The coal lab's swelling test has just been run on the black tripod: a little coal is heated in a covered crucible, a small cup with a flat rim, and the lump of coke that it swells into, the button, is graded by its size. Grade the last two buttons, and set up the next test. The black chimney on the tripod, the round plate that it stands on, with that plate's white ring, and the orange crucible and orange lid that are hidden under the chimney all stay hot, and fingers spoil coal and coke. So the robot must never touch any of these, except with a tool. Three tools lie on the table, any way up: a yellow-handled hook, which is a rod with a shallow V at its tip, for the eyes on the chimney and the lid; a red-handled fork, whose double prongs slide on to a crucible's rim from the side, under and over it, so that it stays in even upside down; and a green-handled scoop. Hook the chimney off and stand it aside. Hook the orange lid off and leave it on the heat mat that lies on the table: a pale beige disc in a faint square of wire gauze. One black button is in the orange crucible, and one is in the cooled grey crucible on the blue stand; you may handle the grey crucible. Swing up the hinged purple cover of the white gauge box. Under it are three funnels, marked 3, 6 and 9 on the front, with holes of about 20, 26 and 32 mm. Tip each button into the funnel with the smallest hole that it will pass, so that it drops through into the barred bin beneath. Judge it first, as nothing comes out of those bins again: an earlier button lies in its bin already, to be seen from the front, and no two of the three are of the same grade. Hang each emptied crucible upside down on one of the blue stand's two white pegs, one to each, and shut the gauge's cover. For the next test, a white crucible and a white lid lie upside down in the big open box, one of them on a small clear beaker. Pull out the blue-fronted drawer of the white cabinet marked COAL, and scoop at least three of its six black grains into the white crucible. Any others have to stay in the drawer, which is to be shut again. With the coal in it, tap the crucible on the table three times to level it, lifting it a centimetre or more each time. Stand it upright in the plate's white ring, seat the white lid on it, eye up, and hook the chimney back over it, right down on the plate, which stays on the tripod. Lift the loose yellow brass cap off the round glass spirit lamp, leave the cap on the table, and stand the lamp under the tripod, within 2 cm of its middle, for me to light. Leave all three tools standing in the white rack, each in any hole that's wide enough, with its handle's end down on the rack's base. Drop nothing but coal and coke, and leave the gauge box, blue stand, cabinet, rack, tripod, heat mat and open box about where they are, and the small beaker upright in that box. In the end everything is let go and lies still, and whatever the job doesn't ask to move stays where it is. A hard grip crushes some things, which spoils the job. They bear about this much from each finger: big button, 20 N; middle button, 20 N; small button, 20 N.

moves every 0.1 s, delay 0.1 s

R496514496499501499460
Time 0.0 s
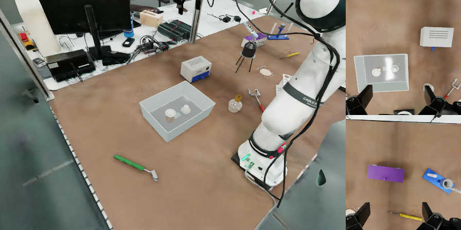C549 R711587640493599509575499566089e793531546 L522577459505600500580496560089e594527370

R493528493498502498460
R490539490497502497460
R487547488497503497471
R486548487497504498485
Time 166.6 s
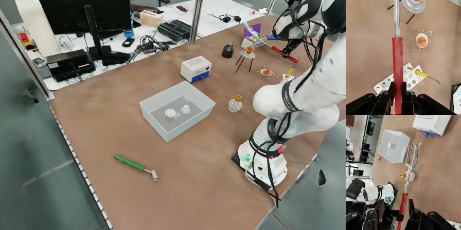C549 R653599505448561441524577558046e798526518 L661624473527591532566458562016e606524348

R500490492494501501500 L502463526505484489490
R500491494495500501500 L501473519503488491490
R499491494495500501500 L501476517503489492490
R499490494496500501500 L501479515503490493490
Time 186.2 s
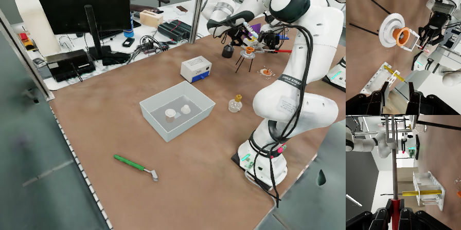C549 R688655538486499401503600499017e777572585 L624632516586551502543424549038e607550415

R500497500
R500497500
R500497500
R500497500
R500497500
R500497500
R500497500
R500497500
R499498500
R499498500
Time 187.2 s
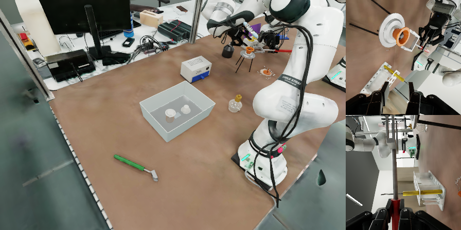C549 R688655538486498401503600498017e777572585 L624632516586551502543424549038e607550415

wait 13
R499500501
R498500500
R496500500
R495500500
R494501500
R493502500
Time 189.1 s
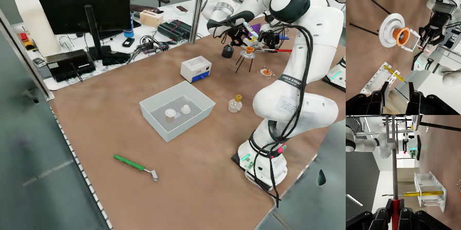C549 R687654538486498401502600498017e777572585 L624632516586551502543424549038e607550415

R493502499
R492502499
R492503498
R492503498
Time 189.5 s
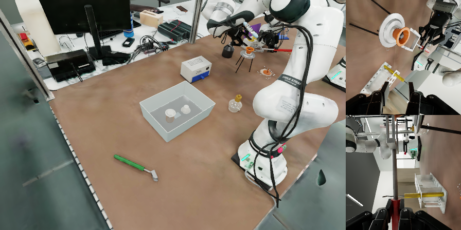C549 R686654539485497401502600497017e777573585 L624632516586551502543424549038e607550415

R492503498
R491503498
R491503498
R491504498
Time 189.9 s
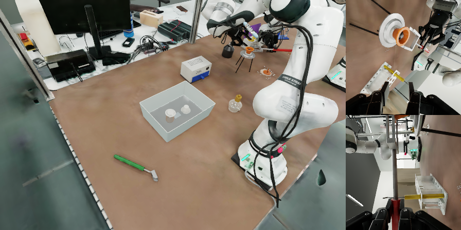C549 R685654539485497401502600497017e776573585 L624632516586551502543424549038e607550415

R493504498
R494504498
R496503498
R497503498
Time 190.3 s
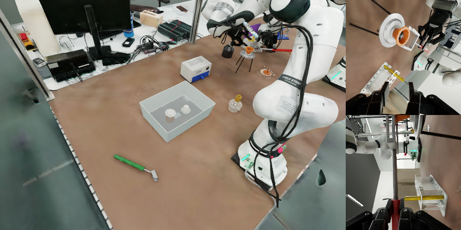C549 R684654539485497401502600497017e775574585 L624632516586551502543424549038e607550415

R497503498
R497503498
R497503498
R497503498
R497503498
R497503498
R498503498
R499503499
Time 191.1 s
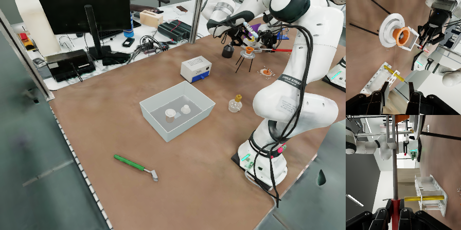C549 R683654538486497401502600497017e775575585 L624632516586551502543424549038e607550415

R500503500
R500502502
R500502502
R501502502
R501502501
R501502501
R501502501
R501502501
R501502501
R498502501
R495502500
R492501500
R490501499
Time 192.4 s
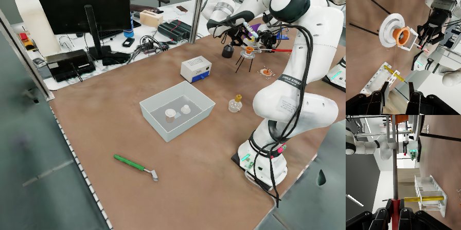C549 R682654538486497401503600497017e774575585 L624632516586551502543424549038e607550415

R488502499
R488502499
R488502500
R488502500
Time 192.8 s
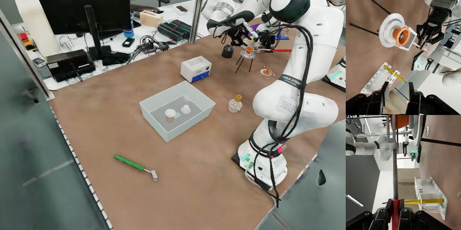C549 R680654538486498401503600497017e773576585 L624632516586551502543424549038e607550415

R491502500
R491501500
R491501500
R493501500
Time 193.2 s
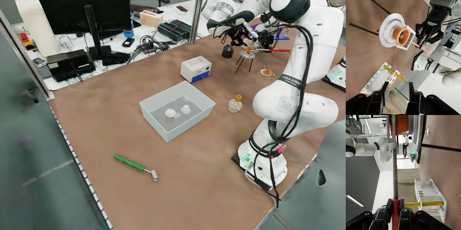C549 R677654538486498401502600497017e771578584 L624632516586551502543424549038e607550415

R495501500
R497501500
R498501500
R498501500
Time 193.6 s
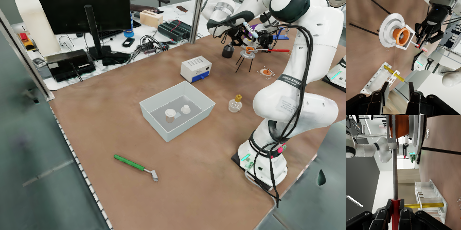C549 R676654538486498401502600497017e771578584 L624632516586551502543424549038e607550415

hold
R499498500
R499495500
R499488500501500501490
R500481500501500503490
R507476508503501506490
R515473516506501508490
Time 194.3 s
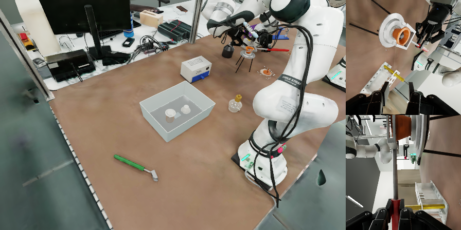C549 R674653538486498401501600497017e772577584 L624632516586551502543424549038e607550415

R526480528509503507490
R536487534511504507490
R541496532512503505490
R545504532513503504490
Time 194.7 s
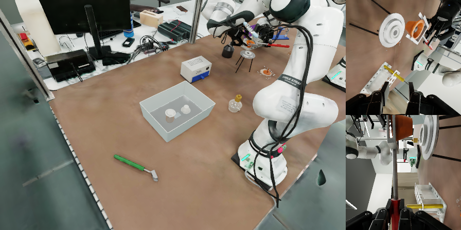C549 R677648548480503402497600504017e776571584 L624632516586551502543424549038e607550415

R546509531515503503490
R543510527515503503490
R544510528516504502490
R545509529516504502490
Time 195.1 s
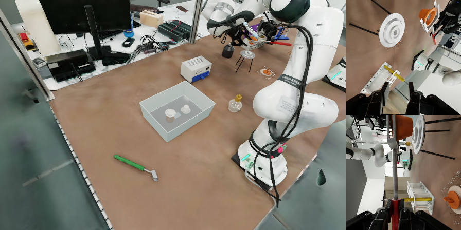C549 R685650558474513404498599514017e783565584 L624632516586551502543424549038e607550415

R544508527515504502490
R545508528516505501490
R546509530516506501490
R544508527515505500490
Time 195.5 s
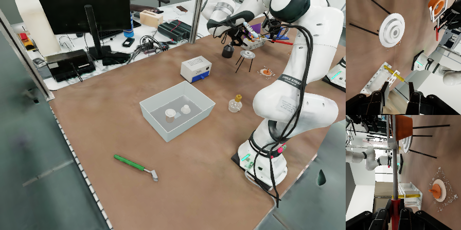C549 R692652568467522408500597523017e788559582 L624632516586551502543424549038e607550415

R545508528516506500490
R546508529516507499490
R543507526515507499490
R545506527515508499490
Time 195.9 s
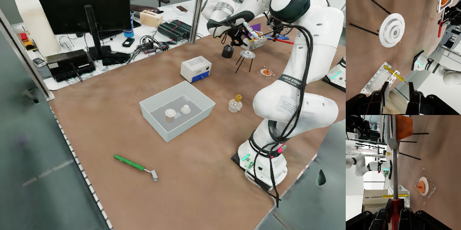C549 R700655578459532415504594534017e794552579 L624632516586551502543424549038e607550415

R544506529515509499490
R541505526514509499490
R541504527514510498490
R541504528513512498490
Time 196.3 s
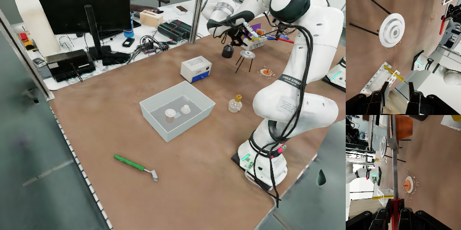C549 R711658590451544425513589544017e799546574 L624632516586551502543424549038e607550415

R537502526513512498490
R538502527512513498490
R538501528513514497490
R536501525512513498490
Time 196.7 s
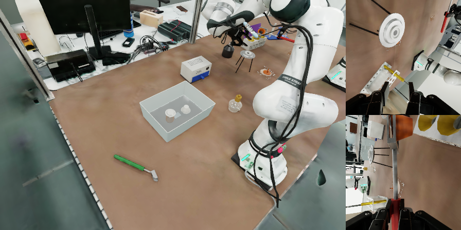C549 R719660601443553438524584549017e803542570 L624632516586551502543424549038e607550415

R537500526512514497490
R536500525511514497490
R534500523511514497490
R527498513509509498490
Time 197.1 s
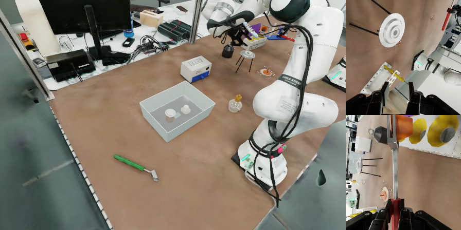C549 R726661610437560450534579551017e805539566 L624632516586551502543424549038e607550415

R523501508508507498490
R520504505507505499490
R519506505506505499490
R519506504506504499490
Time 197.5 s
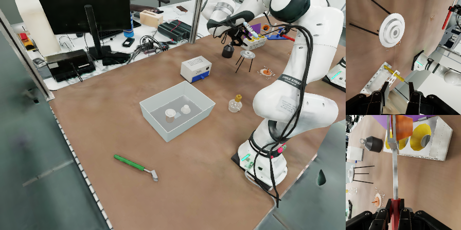C549 R730663615435564459542575551017e807537564 L624632516586551502543424549038e607550415

R517503503505502500490
R514503500505501500490
R511503497505499501490
R510506496504499501490
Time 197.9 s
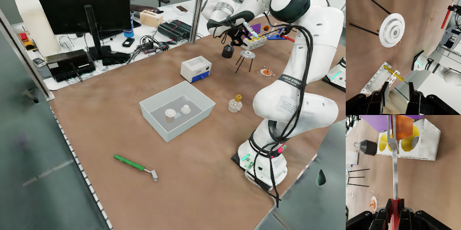C549 R732665618434566464545573550017e807537564 L624632516586551502543424549038e607550415

R509507495504498501490
R509508495504498501490
R508506496504498502490
R507504496503498502490
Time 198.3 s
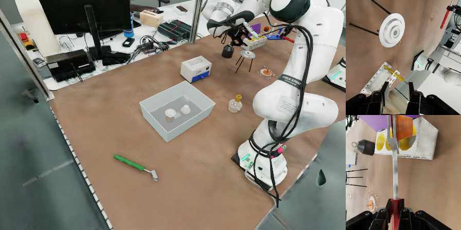C549 R733667617434566464546573551017e807537564 L624632516586551502543424549038e607550415

R506503497503498502490
R507502497503498502490
R507501497503498502490
R507501497503498502490
R507501497503498502490
R507501497503498502490
R507501497503498502490
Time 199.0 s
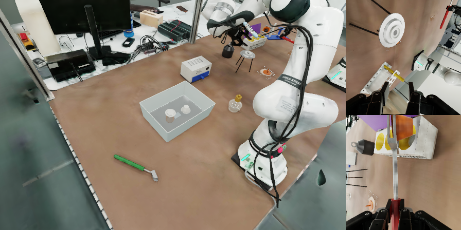C549 R733667617434566464546573551017e807537564 L624632516586551502543424549038e607550415

R507501497503498501490
R505500498
R503499499
R501497499
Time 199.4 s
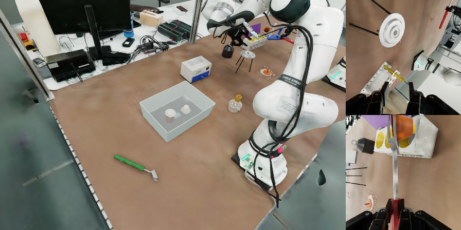C549 R734668616434566464544573553017e807537564 L624632516586551502543424549038e607550415

R501497499
R501497499
R501497499
R501497499
R501497499
R501497499
R501497499
R501498498
R501499498
hold
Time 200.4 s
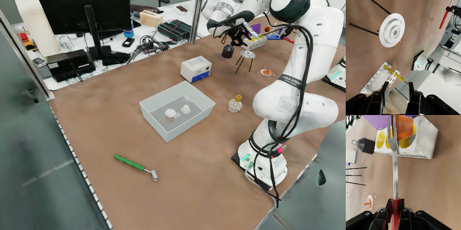C549 R735667617434566465544572554016e807537564 L624632516586551502543424549038e607550415

hold
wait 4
R499501501504500496490
R499501501508501493490
R498501500511501490490
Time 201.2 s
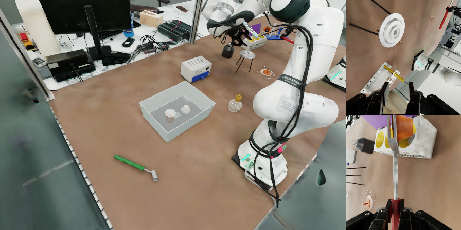C549 R735668617434568466545571555016e807536563 L624632516586551502543424549038e607550415

R497500497513501488490
R498498496513501486490
R499498496513502486490
R499498496512502485490
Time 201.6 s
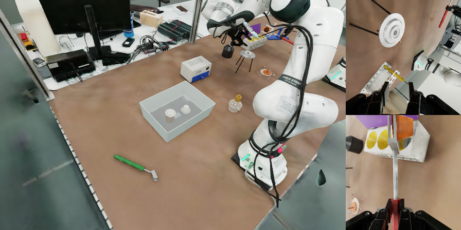C549 R734669618441578477552558563016e805533557 L624632516586551502543424549038e607550415

R500499497512502485490
R499500497512502485490
R498500498512502486490
R497500498512503486490
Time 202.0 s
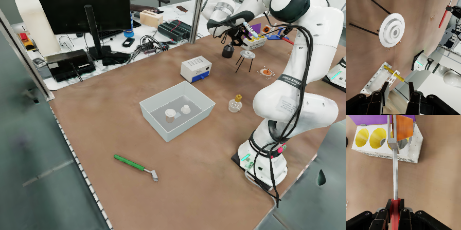C549 R734669618454588491560539570016e802531550 L624632516586551502543424549038e607550415

R497500498513503486490
R496499498513503486490
R495498498513502487490
R494497497513502487490
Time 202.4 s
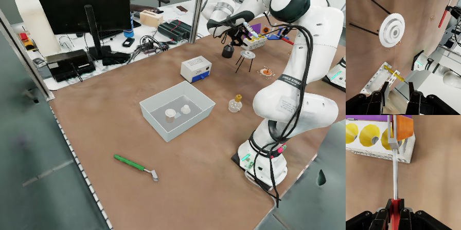C549 R733670618465594502565523572016e800530546 L624632516586551502543424549038e607550415

R495496498513503488490
R496496499513503488490
R496496499513503489490
R497496499514504489490
